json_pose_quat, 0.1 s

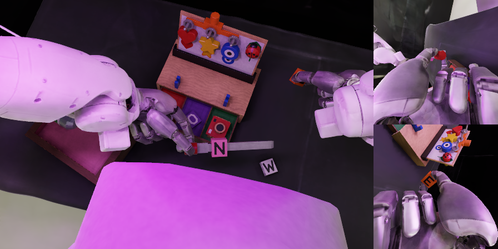R 493 -154 168, 22 70 -68, -24 72 66, 31, tips -49 -75 199, -46 -116 198, -26 -77 97, -6 -78 92, 12 -86 82. L 304 44 171, -56 -72 -42, 49 12 -86, 18, tips -45 83 193, -43 113 194, -27 81 95, -5 83 90, 13 89 80. Camera 174 24 794, 27 6 -96, 21 -98 0
{"right": {"position": [0.493, -0.154, 0.168], "rotation": [0.146, -0.070, 0.915, 0.371], "gripper": 0.031, "thumb": [-0.049, -0.075, 0.199], "index": [-0.046, -0.116, 0.198], "middle": [-0.026, -0.077, 0.097], "ring": [-0.006, -0.078, 0.092], "little": [0.012, -0.086, 0.082]}, "left": {"position": [0.304, 0.044, 0.171], "rotation": [0.091, -0.397, -0.742, 0.533], "gripper": 0.018, "thumb": [-0.045, 0.083, 0.193], "index": [-0.043, 0.113, 0.194], "middle": [-0.027, 0.081, 0.095], "ring": [-0.005, 0.083, 0.090], "little": [0.013, 0.089, 0.080]}}

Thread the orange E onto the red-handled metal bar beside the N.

{"right": {"position": [0.479, -0.156, 0.167], "rotation": [0.125, 0.026, 0.915, 0.382], "gripper": 0.000}, "left": {"gripper": 0.000, "thumb": [-0.044, 0.083, 0.193], "middle": [-0.027, 0.081, 0.094]}}
